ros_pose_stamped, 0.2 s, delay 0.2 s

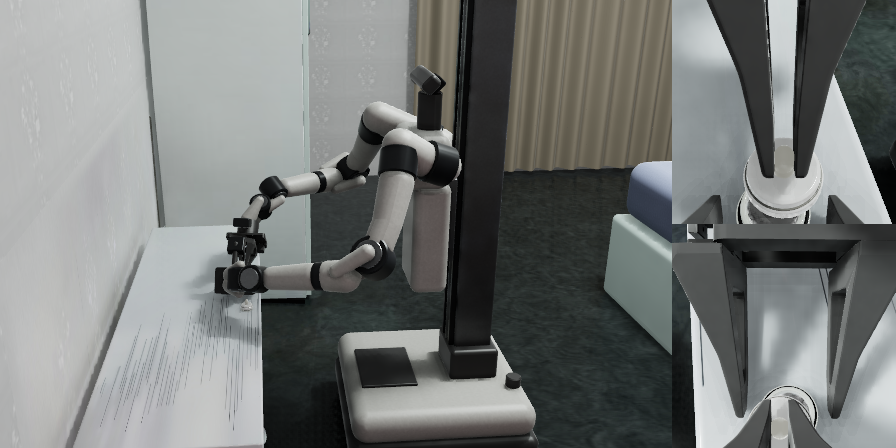R 500 -15 39, 10 74 -66, 99 -14 0, 6. L 507 5 11, -13 -89 -45, -99 14 0, 41. Base. Camera 414 1811 826, -8 -94 -34, -100 8 0
right_pose: {position: {x: 0.5004, y: -0.0154, z: 0.0394}, orientation: {x: -0.687, y: -0.599, z: -0.309, w: 0.270}}
right_gripper: {position: 0.0064}
left_pose: {position: {x: 0.5068, y: 0.0054, z: 0.0115}, orientation: {x: 0.557, y: -0.642, z: 0.343, w: 0.399}}
left_gripper: {position: 0.0407}
base: {forward: 0.0000, left: 0.0000, turn_left: 0.000}

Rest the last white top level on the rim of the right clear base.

right_pose: {position: {x: 0.5049, y: -0.0078, z: 0.0356}, orientation: {x: -0.687, y: -0.599, z: -0.309, w: 0.270}}
right_gripper: {position: 0.0031}
left_pose: {position: {x: 0.5068, y: 0.0046, z: 0.0136}, orientation: {x: 0.557, y: -0.643, z: 0.344, w: 0.398}}
left_gripper: {position: 0.0412}
